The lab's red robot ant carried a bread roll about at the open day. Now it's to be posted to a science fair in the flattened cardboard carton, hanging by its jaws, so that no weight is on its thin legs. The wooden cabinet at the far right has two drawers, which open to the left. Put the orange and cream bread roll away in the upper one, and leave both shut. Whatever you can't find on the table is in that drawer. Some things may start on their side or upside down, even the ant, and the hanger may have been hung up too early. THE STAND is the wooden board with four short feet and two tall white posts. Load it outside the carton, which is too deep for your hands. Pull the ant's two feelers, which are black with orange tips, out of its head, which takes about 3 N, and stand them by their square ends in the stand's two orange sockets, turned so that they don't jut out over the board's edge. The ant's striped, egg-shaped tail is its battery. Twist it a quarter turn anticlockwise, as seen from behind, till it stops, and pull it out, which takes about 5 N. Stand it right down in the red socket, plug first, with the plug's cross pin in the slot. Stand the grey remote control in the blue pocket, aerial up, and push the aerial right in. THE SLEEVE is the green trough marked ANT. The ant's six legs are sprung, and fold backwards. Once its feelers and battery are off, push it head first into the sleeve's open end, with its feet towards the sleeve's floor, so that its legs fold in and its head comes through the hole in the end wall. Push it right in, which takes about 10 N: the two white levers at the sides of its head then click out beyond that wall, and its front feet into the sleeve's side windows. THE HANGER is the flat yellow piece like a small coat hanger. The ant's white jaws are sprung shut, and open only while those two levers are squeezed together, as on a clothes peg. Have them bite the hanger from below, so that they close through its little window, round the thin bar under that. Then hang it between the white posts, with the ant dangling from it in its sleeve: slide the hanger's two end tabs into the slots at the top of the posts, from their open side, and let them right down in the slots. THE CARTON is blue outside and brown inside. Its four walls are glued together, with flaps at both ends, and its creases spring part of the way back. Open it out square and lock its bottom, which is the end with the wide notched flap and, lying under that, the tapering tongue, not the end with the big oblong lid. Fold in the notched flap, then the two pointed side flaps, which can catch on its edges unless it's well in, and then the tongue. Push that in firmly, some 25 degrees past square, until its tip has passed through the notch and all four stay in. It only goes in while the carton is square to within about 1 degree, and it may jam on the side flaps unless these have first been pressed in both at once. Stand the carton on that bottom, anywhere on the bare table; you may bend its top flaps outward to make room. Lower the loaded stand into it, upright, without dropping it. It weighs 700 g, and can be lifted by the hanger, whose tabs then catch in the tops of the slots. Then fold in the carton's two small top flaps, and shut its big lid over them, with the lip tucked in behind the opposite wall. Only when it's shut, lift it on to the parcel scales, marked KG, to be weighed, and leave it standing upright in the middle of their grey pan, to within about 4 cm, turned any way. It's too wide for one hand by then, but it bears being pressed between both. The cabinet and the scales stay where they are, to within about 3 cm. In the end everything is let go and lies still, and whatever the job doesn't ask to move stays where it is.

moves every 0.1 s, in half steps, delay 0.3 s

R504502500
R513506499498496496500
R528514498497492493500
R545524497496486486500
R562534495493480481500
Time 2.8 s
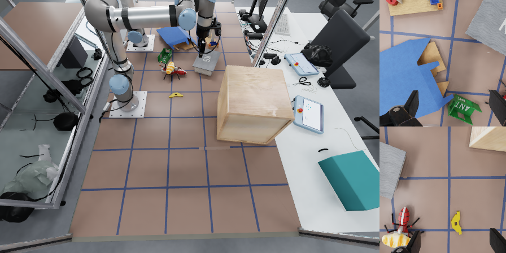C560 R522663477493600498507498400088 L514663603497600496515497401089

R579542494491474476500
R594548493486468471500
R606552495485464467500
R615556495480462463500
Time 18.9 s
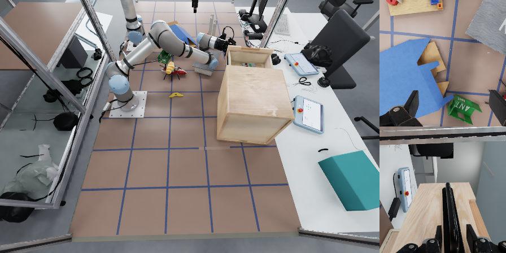C560 R596683516589500454501400501035 L514663603497600496515497401089

R481502511
R483500510
R485500509
R485500509
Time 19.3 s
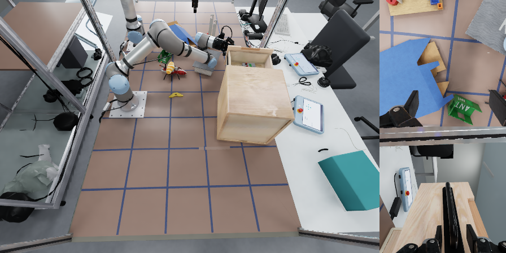C560 R593683517589500454501400501035 L514663603497600496515497401089

R486500509
R486500509
R488500508
R490502507
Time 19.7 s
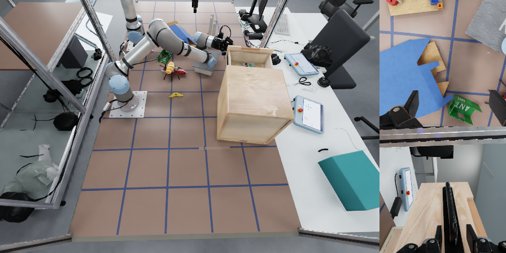C560 R591683518589500454501400501035 L514663603497600496515497401089

R490502507
R491502504
R491500504
R491500504
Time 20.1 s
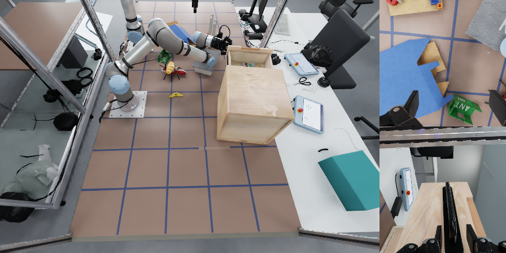C560 R590683519589500454501400501035 L514663603497600496515497401089

R492500506
R492500506
R492500506
R492500506
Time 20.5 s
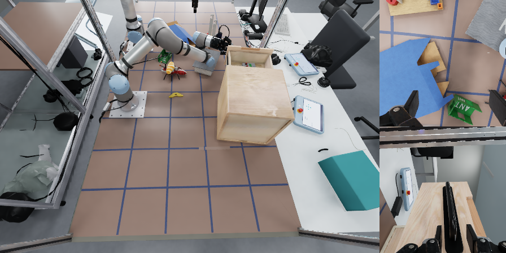C560 R589683519589500454501400501035 L514663603497600496515497401089

R492502506
R494502505
R495502503
R496500502
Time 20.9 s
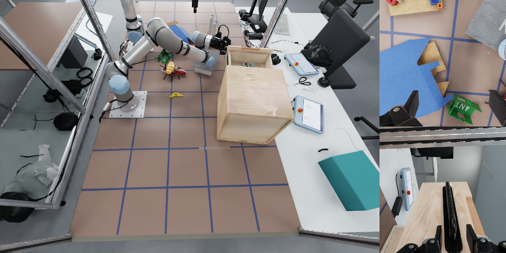C560 R588683520589500454501400501035 L514663603497600496515497401089

hold
hold
hold
hold
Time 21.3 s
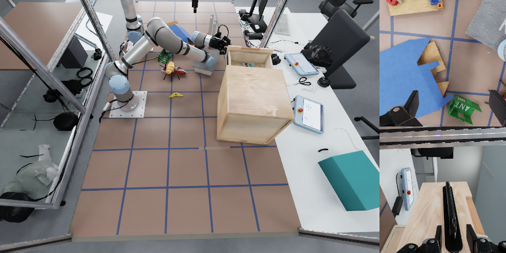C560 R588683520589500454501400501035 L514663603497600496515497401089

hold
R509486500504498498500
R528448498509494500500
R551402491519490502500
R568364484526486503500
R569350478529486506500
R558368477527488505500
R540406481520492504500
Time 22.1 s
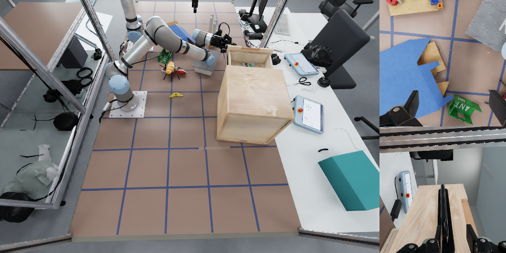C560 R590677520590502456501400497035 L514663603497600496515497401089

R523444487512494503500
R512470492507498501500
R506486495
R503494496
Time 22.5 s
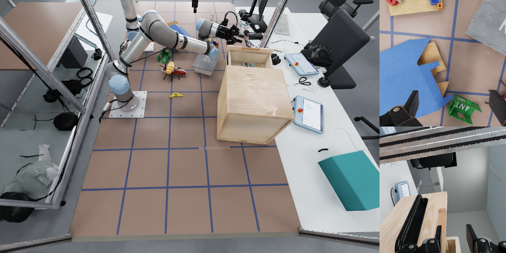C560 R597661518592508462503401487035 L514663603497600496515497401089

R504498498
hold
hold
R504500498501498502500
